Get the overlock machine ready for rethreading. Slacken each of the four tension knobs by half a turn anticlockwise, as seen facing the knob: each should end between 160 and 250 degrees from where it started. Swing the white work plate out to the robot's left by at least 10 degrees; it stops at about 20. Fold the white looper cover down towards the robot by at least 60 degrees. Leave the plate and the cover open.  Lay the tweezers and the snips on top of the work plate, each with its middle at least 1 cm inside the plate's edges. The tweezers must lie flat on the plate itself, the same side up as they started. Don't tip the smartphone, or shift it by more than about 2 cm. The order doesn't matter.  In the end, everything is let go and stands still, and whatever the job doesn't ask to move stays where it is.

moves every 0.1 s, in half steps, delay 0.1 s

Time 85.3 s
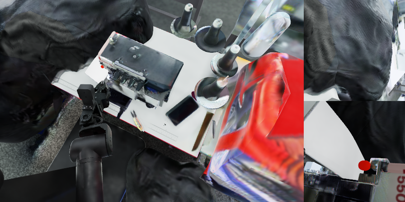C573 R443676330505542590600499495000e458622199 L364625363553558563575503434107e325622256

R456502509e503504517
R472502503e510502513
R484502501
R493504497
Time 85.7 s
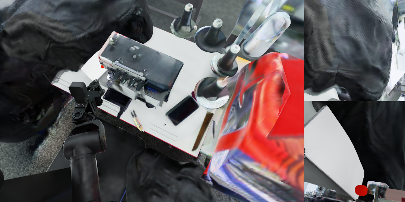C573 R438676331505542590600499495000e457623201 L364625363553558563575503434107e325622256

R493504497
R493504497
R493504497
R493504497
R496502498
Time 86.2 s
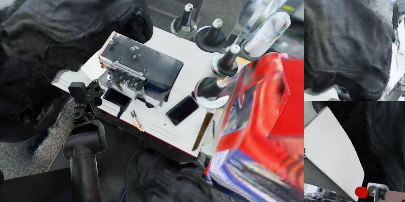C573 R438676331504543590600499496000e457623201 L364625363553558563575503434107e325622256

hold
hold
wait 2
R499488472
R498476447
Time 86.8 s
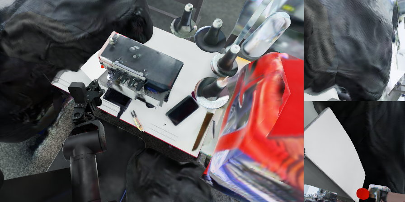C573 R437675329503543590600500497000e459622199 L364625363553558563575503434107e325622256

R534482425482502502500
R566488417465500500500
R605482416456500497500
R618486413450500498500
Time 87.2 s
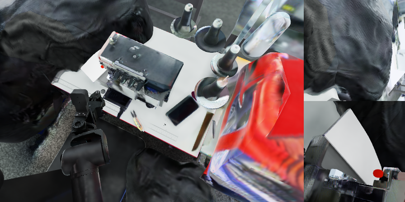C573 R446675311501564577600501498000e466617190 L364625363553558563575503434107e325622256

R621490422450498498540
R619498431448498497540
R614510448461474491540e594468534
R605522461475450490521
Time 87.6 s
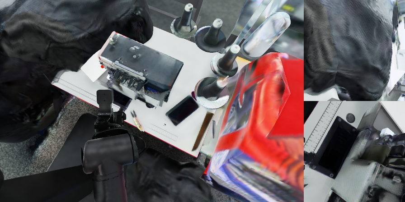C573 R466677294493587549600502509041e482610191 L364625363553558563575503434107e325622256

R605546456474442485509
R592556459475440487500
R558532480486466490500
R528508499496492493500
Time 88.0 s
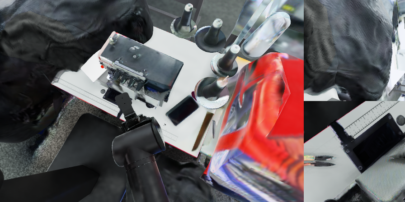C573 R482686286485594530590500544049e502598197 L364625363553558563575503434107e325622256

R504498507
R506498506
R506498506
R506498506
R505498504
R502498503
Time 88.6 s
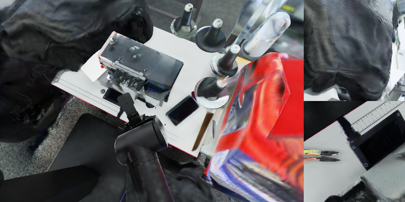C573 R482686286485594529589500545049e504597199 L364625363553558563575503434107e325622256

R502498503
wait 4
R497524511500498500493
R494550520500494500493
R487554513499496503495
R488542507
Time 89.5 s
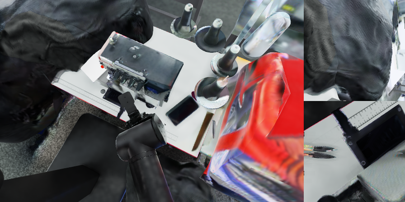C573 R482693290485594531589499546043e502600201 L364625363553558563575503434107e325622256

R493528504
R494518501
R496510500
R496508498
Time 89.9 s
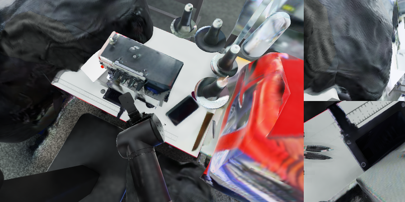C573 R481697291485594530589499546043e501602203 L364625363553558563575503434107e325622256

R496506498498498501466
R495504496498500501466
R496502498500500500477
R497502495500500500493
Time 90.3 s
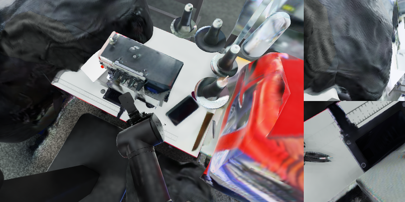C573 R481697291485594530589499546016e500602204 L364625363553558563575503434107e325622256

R497502495498500501494
R498502497498500501494
R498494497
R499486498
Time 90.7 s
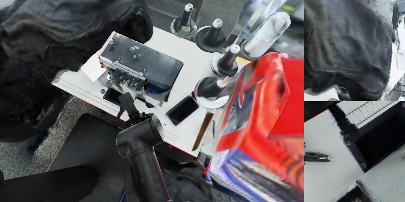C573 R481697291484594530589500546016e501602203 L364625363553558563575503434107e325622256

R501464502
R504448502
R505464504
R505488504
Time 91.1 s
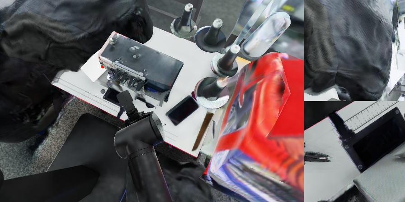C573 R481690291484594530589500546016e502601203 L364625363553558563575503434107e325622256

hold
hold
R474466516500510500490
R448432530500520500490
R425422546506526501490
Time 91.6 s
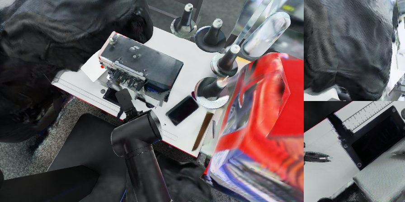C573 R476684292488595529592500540015e498604204 L364625363553558563575503434107e325622256

R430432546504532500490
R426446544502542503490
R423452547503548505490
R430454550501556502490e402550563
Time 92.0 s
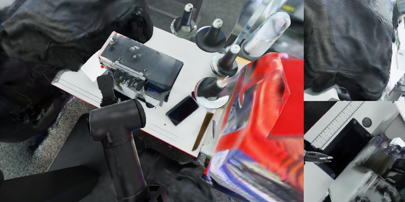C573 R464675299495594533598499518016e483616211 L364625363553558563575503434107e325622256

R414448563501564502490e362558569
R405448578499564503490e358550578
R398452587499562506490e367536585
R398462598497548507490e394518599
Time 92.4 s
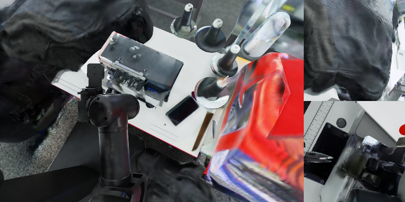C573 R453669310507593535599497486016e469621222 L364625363553558563575503434107e325622256

R403474602497528507490e429500603
R424484601499512503490
R447492601499512498490
R442492604500510500490e523460601
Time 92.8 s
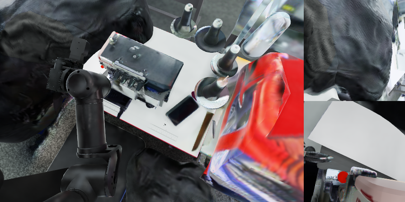C573 R436666331510595531595500469016e458620241 L364625363553558563575503434107e325622256

R447492604502508499490
R466500589501506494490
R477508577501504494490
R498524558
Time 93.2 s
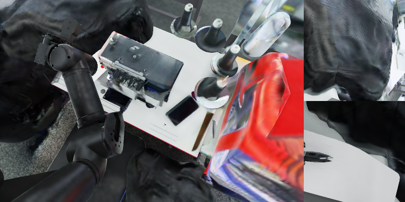C573 R427667349511595530593501463016e462611259 L364625363553558563575503434107e325622256

R517534543
R515532521
R509522506
R501514502
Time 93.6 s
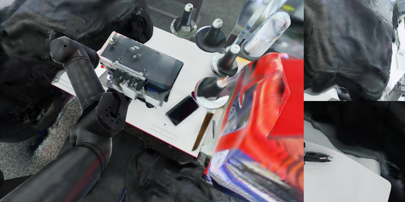C573 R429673354512594531593500464016e464604267 L364625363553558563575503434107e325622256

R503510501e512488509
R501504502500500500517e511490507
R506502501501500497517
R503500501500500500514
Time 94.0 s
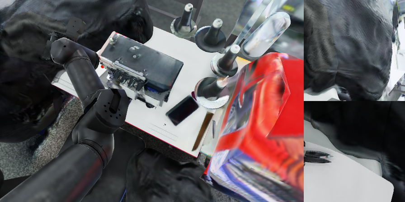C573 R429674354512594531593500464028e465603267 L364625363553558563575503434107e325622256

hold
hold
hold
hold
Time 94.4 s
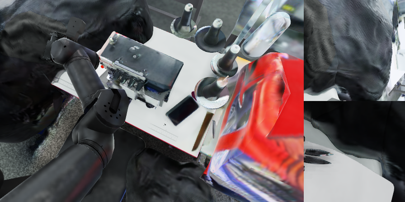C573 R429674354512594531593500464032e467604266 L364625363553558563575503434107e325622256

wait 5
R498472489
R495444480
R503450444504494500500
R517470410506486499500
R533492374504482500500e595520403
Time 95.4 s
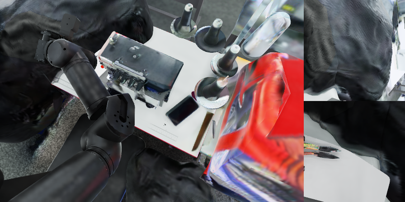C573 R430664343512593533595499468032e475606258 L364625363553558563575503434107e325622256

R536494365506478499500e600508391
R551502365507480496468
R559504374508486497468
R587512390511508495480
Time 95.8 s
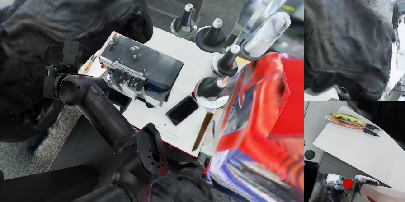C573 R441663318508591540598499481001e493606235 L364625363553558563575503434107e325622256

R605514404516528492500
R616520410518532491500
R620522412516532492500
R624522416516534492500e517452376
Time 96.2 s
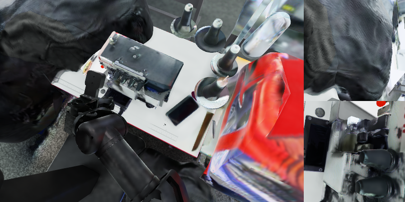C573 R465666301524583550592498460000e503599209 L364625363553558563575503434107e325622256

R624524419516534492500e507452390
R624528423514536492500
R625530432513536490500
R623532445510542486500
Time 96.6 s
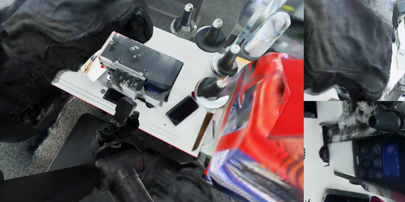C573 R491670287542574552578500437000e505592192 L364625363553558563575503434107e325622256

R622534450506548487500
R619532464507550489500
R620530470506550487500e461544494
R620532473506550487500e453554501
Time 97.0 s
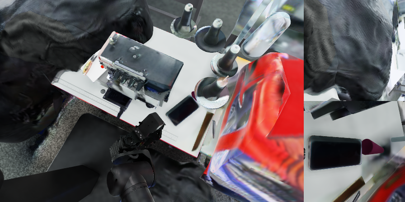C573 R517676280564567537552497414000e501595190 L364625363553558563575503434107e325622256

R621532472507552489500
R622530474507552489500
R623528478508552486500
R573516488505530492500
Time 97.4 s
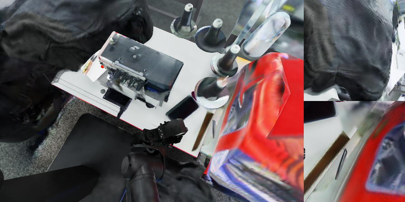C573 R542683274580559513517499401000e494604193 L364625363553558563575503434107e325622256

R520502497501508497500e484514505
Re488506496
R496502498
hold
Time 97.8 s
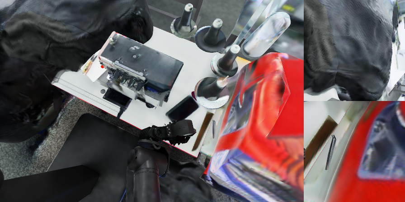C573 R545683273581558510513499401000e492608196 L364625363553558563575503434107e325622256

hold
R530514510
R563524518501498502500
R584524518502498499500
R585522520
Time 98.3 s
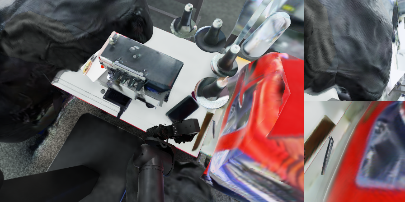C573 R554687276580558513516500401000e492609201 L364625363553558563575503434107e325622256

R580526519499500498500
R581524520
R551512511
R518500503
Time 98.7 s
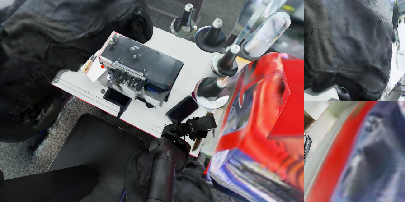C573 R568692280581558513516500401000e492610209 L364625363553558563575503434107e325622256

hold
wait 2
R514512489500508493500
R531522478502518485500
R528522480502518487500
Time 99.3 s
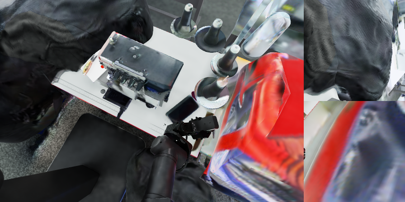C573 R572694277584553508510500401000e490612215 L364625363553558563575503434107e325622256

R524516485501512490500
R523508491500506493500
R512508493
R508504497
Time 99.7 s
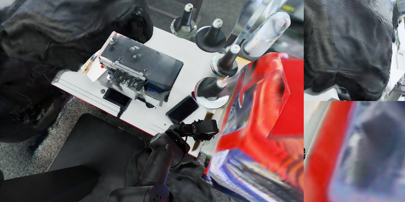C573 R575696275587549504505500400000e486614224 L364625363553558563575503434107e325622256

R503506498
R502506496
R501504494
R496504493
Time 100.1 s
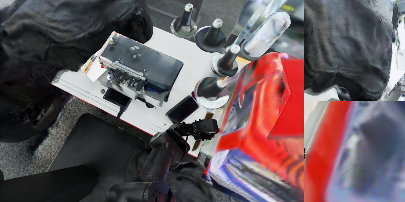C573 R576697276587548504505501400000e486615225 L364625363553558563575503434107e325622256

R493504493
R491506494
R490506495
R491504496
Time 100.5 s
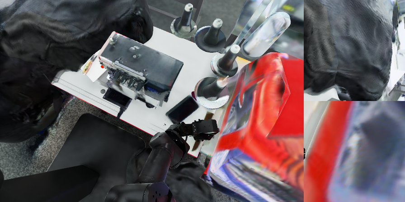C573 R575697276587548504504500400000e486615225 L364625363553558563575503434107e325622256

R493506497
R497506495
R497504495
R497504495
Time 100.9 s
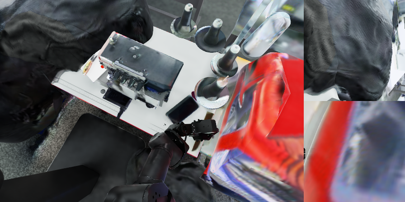C573 R574697276587549504504501400000e486615224 L364625363553558563575503434107e325622256

R497506495
R498504497
R498504497
R496504498
R498504497
R499504498
R497504499
R499504498
R497504499
R497504499
R497504499
R494504494
R491504489
R486504481
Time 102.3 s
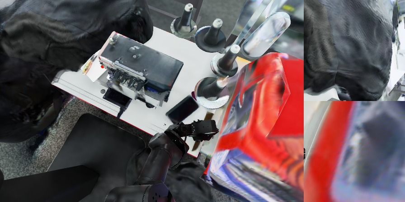C573 R574697275587548504505500400000e486615222 L364625363553558563575503434107e325622256

R484504474
R483504473
R483504473
R485504476
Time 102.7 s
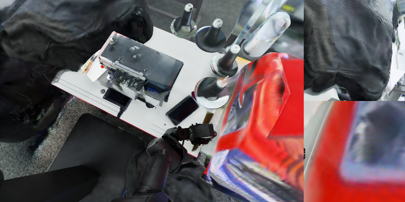C573 R571697270587548504505500400000e486615217 L364625363553558563575503434107e325622256

R487504480
R492504486
R496504493
R500498496
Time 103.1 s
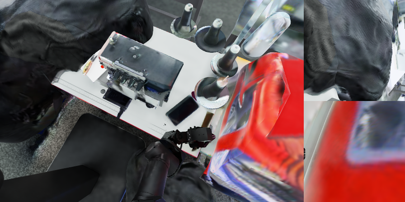C573 R570697268587548504505500400000e486615213 L364625363553558563575503434107e325622256

R500492496
R495486496499492503531
R492480498500484504531
R491482494502470503523
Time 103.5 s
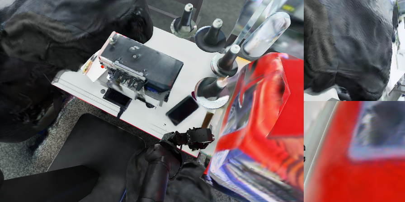C573 R568695267585551508510498401025e488612207 L364625363553558563575503434107e325622256

R488488491502456503507
R488494481499458503500
R492494484499462503500
R497494495500478500500
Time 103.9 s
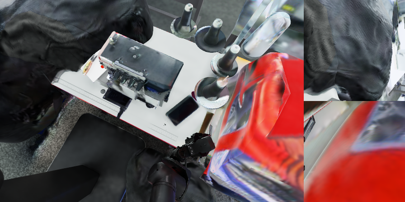C573 R565695264577554533539500408031e493606195 L364625363553558563575503434107e325622256

R504492500e496498490
R504490510e493504497
R507490507
R506488510
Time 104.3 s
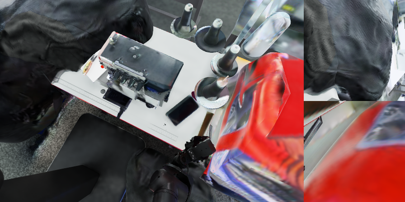C573 R565696263576555534542499409031e493605192 L364625363553558563575503434107e325622256

R504490510
R504492507
R503494505
R502496503
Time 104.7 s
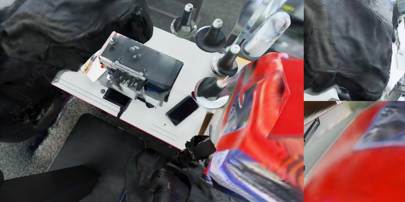C573 R565695264577554535542499409031e493605192 L364625363553558563575503434107e325622256

R499498503
R499498503
hold
hold
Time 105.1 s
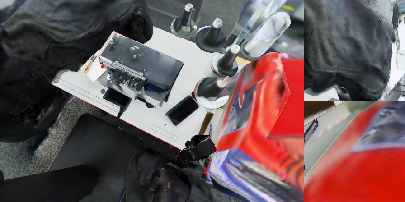C573 R565694264577554535542500409031e493605193 L364625363553558563575503434107e325622256

hold
R509504506
R516508514
R516510514
R514512508
R509512499
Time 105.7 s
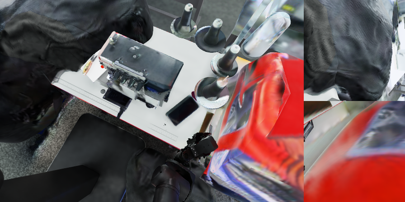C573 R568696268576554536542500409031e493607196 L364625363553558563575503434107e325622256

R506510494
R505508492
R505506492
R504506491
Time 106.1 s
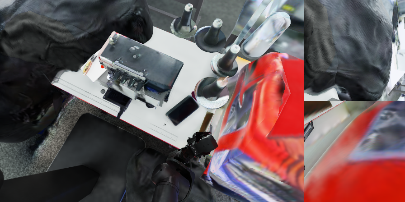C573 R568697268577553536542501409031e492608198 L364625363553558563575503434107e325622256

R503506489
R503506489498496501490
R503506489498494501490
R500506488496494500486
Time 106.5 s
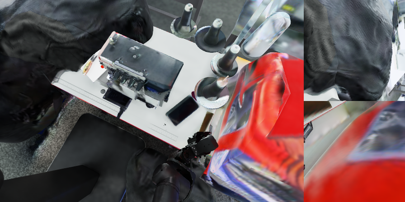C573 R569697268576553538544501410023e492608197 L364625363553558563575503434107e325622256

R497504495498492501491
R496504498498492501491
R494504499498494501494
R494506499498496501486
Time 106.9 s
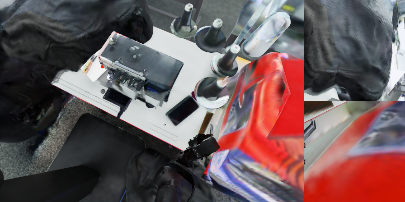C573 R569697267575553540547500412013e493607197 L364625363553558563575503434107e325622256

R493506497500496500488
R492506498500498500495
R493506497
R494506499
